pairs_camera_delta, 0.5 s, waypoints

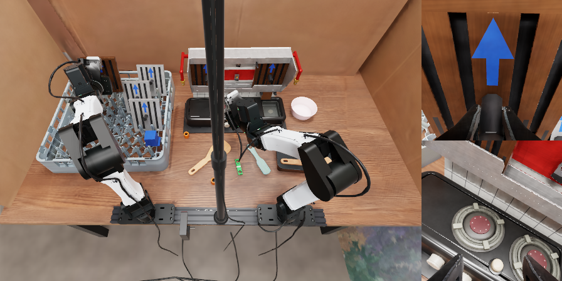R 87 -127 905, -26 -49 83, 86 -52 -4, 41. L -424 -240 883, -14 -55 82, 99 -6 13, 16. Camera 880, -1 -52 -86

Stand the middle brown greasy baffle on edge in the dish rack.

R: position x=-24 y=-27 z=-6 rotation rx=+6.3 ry=-1.4 rz=+10.4 grip=+1 | L: position x=-61 y=+0 z=+32 rotation rx=-0.7 ry=+4.8 rz=+3.1 grip=-16
